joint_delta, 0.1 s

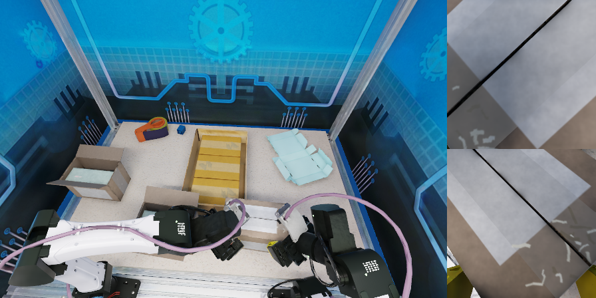R joints 13 33 51 -72 -17 -23, 133 -222 200, 46 43 -78, 69 -73 0, 75. L joints -72 91 76 -43 -17 -22, 145 -70 174, 41 -42 -81, -75 -66 -4, 74. Camera -83 -67 818, 65 4 -76, 6 -100 0

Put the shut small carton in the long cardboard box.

R493562583487448486498 L506502615486535519498
